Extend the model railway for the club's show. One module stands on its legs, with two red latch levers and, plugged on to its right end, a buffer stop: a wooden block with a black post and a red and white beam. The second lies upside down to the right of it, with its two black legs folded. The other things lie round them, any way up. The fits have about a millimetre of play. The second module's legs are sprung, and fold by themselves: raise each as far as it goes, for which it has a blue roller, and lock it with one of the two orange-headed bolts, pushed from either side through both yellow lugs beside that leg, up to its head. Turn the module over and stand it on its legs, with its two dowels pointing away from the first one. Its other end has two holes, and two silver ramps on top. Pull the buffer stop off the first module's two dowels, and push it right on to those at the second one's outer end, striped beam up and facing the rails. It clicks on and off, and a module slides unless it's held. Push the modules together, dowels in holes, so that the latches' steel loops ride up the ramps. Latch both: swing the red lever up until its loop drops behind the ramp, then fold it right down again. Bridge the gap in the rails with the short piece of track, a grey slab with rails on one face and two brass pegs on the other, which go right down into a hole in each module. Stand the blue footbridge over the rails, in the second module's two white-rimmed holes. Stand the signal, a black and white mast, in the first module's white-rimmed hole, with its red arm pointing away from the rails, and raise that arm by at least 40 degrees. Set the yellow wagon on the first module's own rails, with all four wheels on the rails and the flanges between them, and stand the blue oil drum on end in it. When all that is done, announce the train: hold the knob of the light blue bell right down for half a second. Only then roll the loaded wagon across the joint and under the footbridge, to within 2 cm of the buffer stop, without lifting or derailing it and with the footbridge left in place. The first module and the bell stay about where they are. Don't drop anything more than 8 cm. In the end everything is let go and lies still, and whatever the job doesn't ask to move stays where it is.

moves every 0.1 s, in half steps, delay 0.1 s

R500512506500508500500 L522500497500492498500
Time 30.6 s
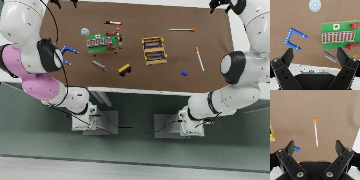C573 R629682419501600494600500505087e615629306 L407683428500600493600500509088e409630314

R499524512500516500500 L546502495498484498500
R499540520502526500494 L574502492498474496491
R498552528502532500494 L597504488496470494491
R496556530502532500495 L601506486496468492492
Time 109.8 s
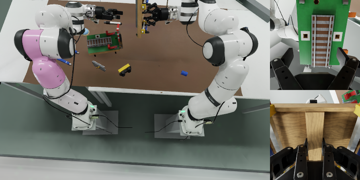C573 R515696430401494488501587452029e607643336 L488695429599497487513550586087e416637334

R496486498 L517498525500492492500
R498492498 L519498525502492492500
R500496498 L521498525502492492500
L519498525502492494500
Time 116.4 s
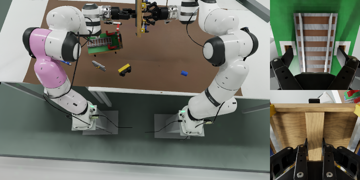C573 R515694429401493487500587450029e607643336 L513693430599493492511549586087e422637334

hold
hold
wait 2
L500502498500500500460
L500502498500500500460
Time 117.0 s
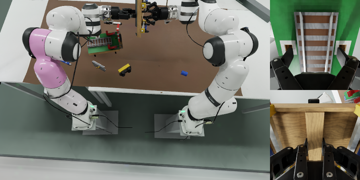C573 R515694429401493487500587450029e607643336 L513693430599493492511549586087e422637334

L500502498500500500460
L500502498500500500460
L502502496500502500460
L502502496500502500460
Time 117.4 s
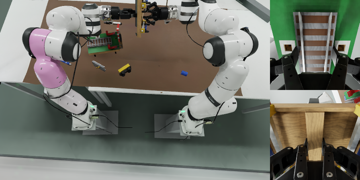C573 R515694429401493487500587450029e607643336 L512693430599493492510549586067e422637334

L502502496500502500460
L502502496
L502502496
L502502496
L502502496
L502502496
L502502496
L502502496
L502500496
L502500496
L502500496
L502500496
L502500496
R500500502500500498528 L502500496
R500500502500500498528 L502500496
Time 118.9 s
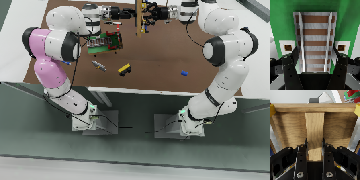C573 R515694429401493487500587450029e607643336 L512693430599493492510549586067e422637334

R500500502500500498528 L502500496
R502502502500500498521
R502506502498500498509 L496492504
R502512504 L494488508
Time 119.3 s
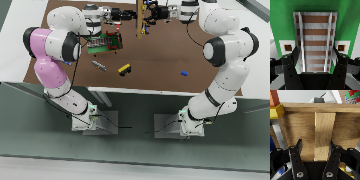C573 R514692429401493487500587451058e607642335 L513695428599494490511550586067e423637334

R502512504 L494488508
R502510504 L494488508
R500510500 L494488508
R498508498 L494488508
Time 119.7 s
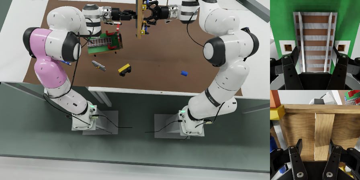C573 R515693429401493488500587451057e607642335 L513695429599494490511550586067e422637334

R496508498 L496488508
R496508498 L498490508
R518510501 L498490506
R540510504 L498492504
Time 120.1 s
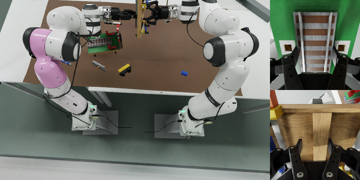C573 R515693429401494488501587450057e607642335 L513694429599494491511550586067e422637334

R566512506 L498494504
R584510505 L500496502
R592510503
R594510503
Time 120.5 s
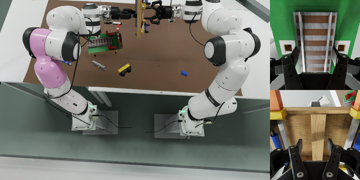C573 R523694432401495489501587450057e609642336 L512693430599494491511549586067e422637334

R596510495500494500500
R597510488502494496500
R571508488502494496500
R569504476505492488500
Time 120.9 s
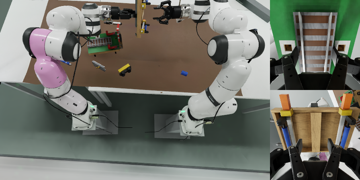C573 R537695433401496489502587450057e613642336 L512693430599494491511549586067e422637334

R572502464509490481500
R584498455511490475500
R568488460511492479500
R574486456511494479500 L500506500500500504490
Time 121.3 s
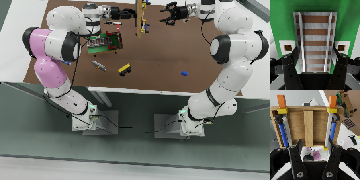C573 R547698430401505486512587453057e615641334 L513693430599493491511549586067e422637334

R577490450511492475500 L502510500503500510490
R587496443510492473500 L504514500503500514490
R571494450507494480500 L504516498503500516490
R573494448507494480500 L506522496505502524490
